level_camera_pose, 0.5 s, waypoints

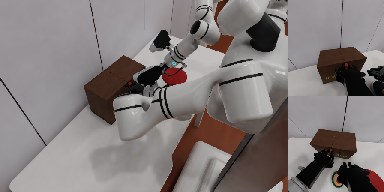R 34 674 690, -48 85 23, 42 -1 91, 14. L -56 683 647, -54 49 69, 79 0 61, 15. Camera 849, 0 76 66, 100 0 0
R508669423452585523542499591014 L486671412446549569579500561015

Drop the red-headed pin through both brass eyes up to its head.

L486674412446549569579500561007
